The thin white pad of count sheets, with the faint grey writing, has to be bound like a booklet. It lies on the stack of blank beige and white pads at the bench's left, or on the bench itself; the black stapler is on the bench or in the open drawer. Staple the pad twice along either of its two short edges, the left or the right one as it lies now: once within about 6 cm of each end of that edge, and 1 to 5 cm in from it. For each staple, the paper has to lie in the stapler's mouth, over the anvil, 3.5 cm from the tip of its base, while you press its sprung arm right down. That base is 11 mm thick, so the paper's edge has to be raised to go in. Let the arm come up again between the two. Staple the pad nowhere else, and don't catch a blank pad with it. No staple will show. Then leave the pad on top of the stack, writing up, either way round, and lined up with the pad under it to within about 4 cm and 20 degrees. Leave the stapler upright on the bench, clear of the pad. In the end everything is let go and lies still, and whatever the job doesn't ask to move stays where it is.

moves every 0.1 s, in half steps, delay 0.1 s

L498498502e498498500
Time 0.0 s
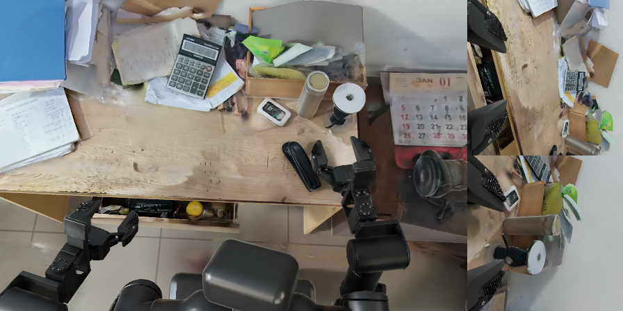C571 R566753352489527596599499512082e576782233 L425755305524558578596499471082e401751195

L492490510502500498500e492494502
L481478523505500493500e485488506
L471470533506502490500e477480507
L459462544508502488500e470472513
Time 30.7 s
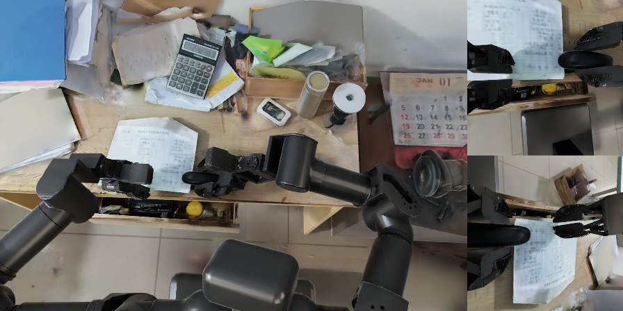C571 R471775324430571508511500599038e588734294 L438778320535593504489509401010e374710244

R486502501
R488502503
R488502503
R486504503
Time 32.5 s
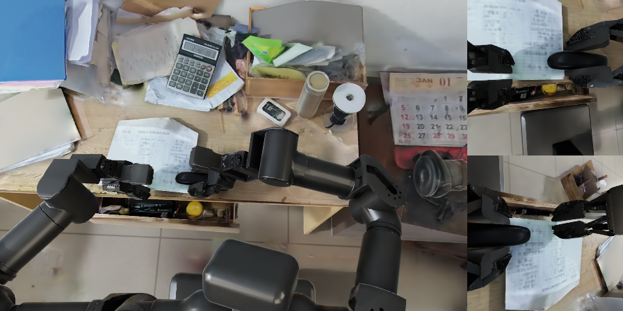C571 R467777325437578507511500599038e578729299 L438779320536593505489509401010e374710244

R502514500499500488490 L500506498
R502514500497500488490 L500504500
R502514500497500488490 L500504500
R504512499498500490490e490468510
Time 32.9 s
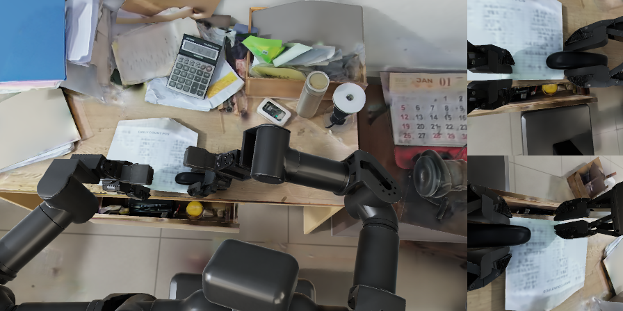C571 R467779325443582506511500599038e576726300 L437780320535593505489509401010e374710244

R504510499e501472506
R506508501
R506508499
R506508499
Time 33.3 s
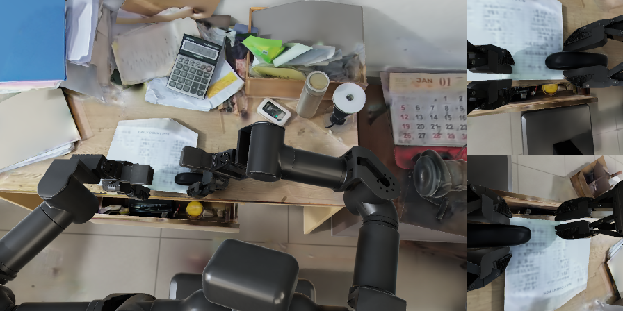C571 R466779325444582506511500599038e574723301 L437780320535593505489509401010e374710244

R506508499
R506508501
R506506501
R506506499
R504506499
R504506499
R504506499
R504506499
R504506499
R504506499
R504506499
R504506499
R504508499499500496490
R504510499499500494490
R504510499
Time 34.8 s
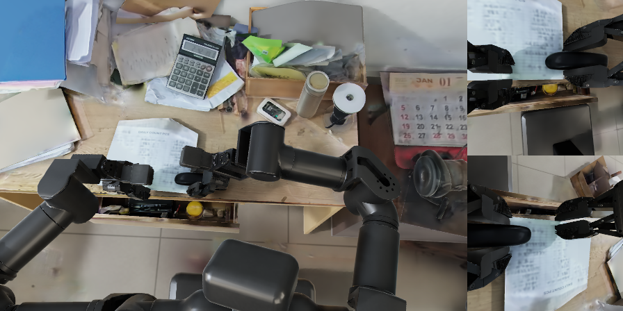C571 R466779325445583506511500599038e574722302 L438780320535593504489509401010e374710244

R504508499e498488502
R504508499e500490502
R504510499
R504508499
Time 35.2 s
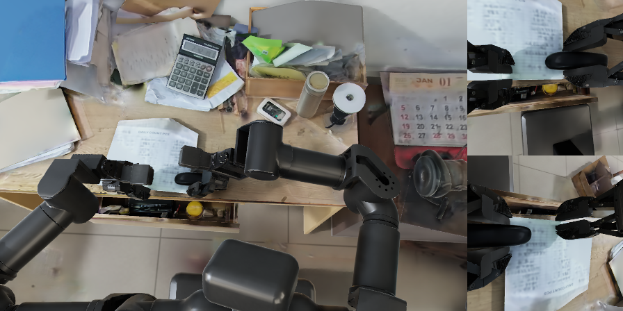C571 R466779325445583506511500599038e576721301 L438780320535593504489509401010e374710244

R504508499
R504508499
R504508499
R504508499
R504508499
R504508499
R504508499
R504508499
R504496499501500512490
R504482499503500524490
R505476503504500528490
R501472506502500528490
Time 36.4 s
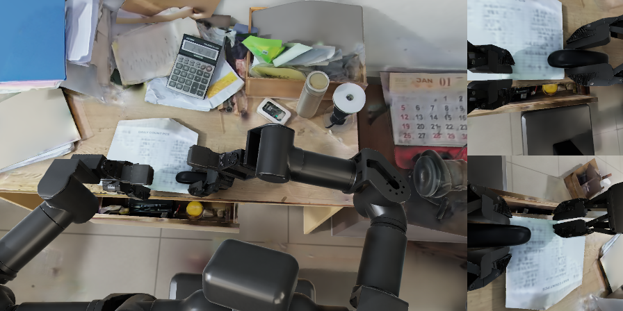C571 R467777326435575507511500599038e582724299 L438780320535593504489509401010e374710244

R504482534502500516490
R504492561
R500492553
R500492553
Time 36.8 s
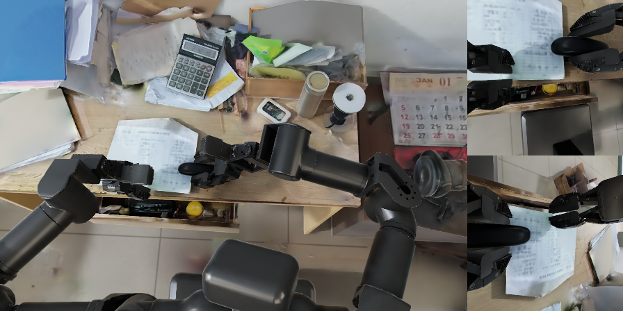C571 R469776334430571508512500599038e586725298 L438780320535593504489509401010e374710244

R498490562
R500490555
R500490555
R495490561
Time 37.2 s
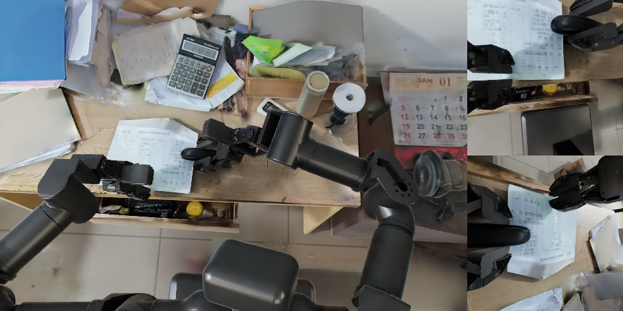C571 R470776344430571507511501599038e584723299 L438780320535593504489509401010e374710244

R498492554e479498507
R501492549e481500504
R496490546
R497490550
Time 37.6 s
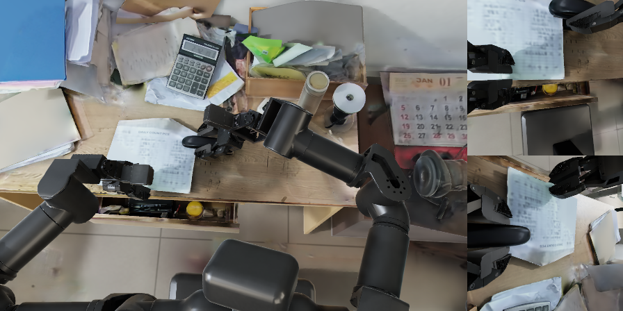C571 R471776356430571507511501599038e580721301 L438780320535593504489509401010e374710244

R498492535
R497494523
R496494519
R495502513501500494490
